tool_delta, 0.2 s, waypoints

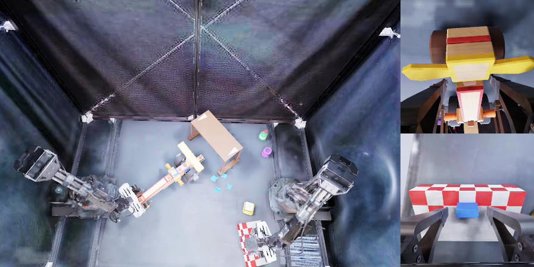R 275 1196 28, -34 94 -6, -18 0 98, 58. L -214 1185 226, 39 87 30, -61 0 79, 57. Camera 1245, 3 91 42, 100 -3 0

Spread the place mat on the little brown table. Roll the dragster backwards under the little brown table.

R500501501500500500460 L500500500500500500461
